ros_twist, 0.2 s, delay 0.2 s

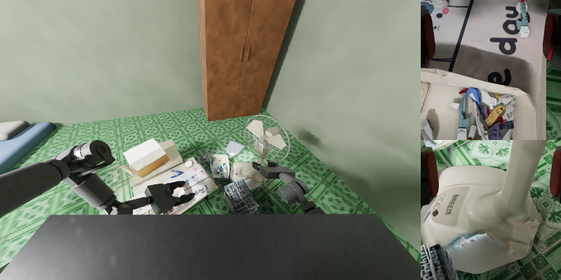R 693 -421 154, 73 -2 -68, -1 -100 2, 106. L 503 183 102, 47 -56 -68, -76 -65 0, 106. Base. Camera 134 -1 995, 71 1 -70, 0 -100 -1

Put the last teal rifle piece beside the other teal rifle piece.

right_twist: {linear: {x: 0.000, y: 0.000, z: 0.000}, angular: {x: 0.00, y: 0.00, z: 0.00}}
right_gripper: {position: 0.106}
left_twist: {linear: {x: -0.018, y: 0.061, z: 0.001}, angular: {x: 0.06, y: 0.07, z: -0.05}}
left_gripper: {position: 0.106}
cmd_vel: {linear: {x: 0.000, y: 0.000}, angular: {z: 0.00}}
